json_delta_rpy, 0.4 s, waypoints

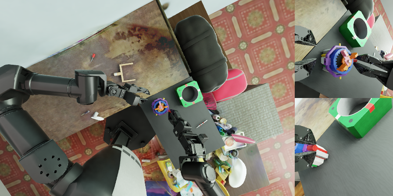R 389 -42 87, 18 54 -82, -90 -26 -36, 14. L 364 127 107, 27 -66 -70, -94 -33 -6, 29. Camera 416 173 819, -8 -7 -99, 66 -75 0

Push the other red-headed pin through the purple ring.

{"right": {"position": {"x": 0.3, "y": 0.2, "z": 0.2}, "rotation": {"roll": 0.0, "pitch": 0.0, "yaw": -0.1}, "grip": 0.00}, "left": {"position": {"x": 66.8, "y": 138.5, "z": -30.5}, "rotation": {"roll": 10.7, "pitch": -12.7, "yaw": 8.5}}}
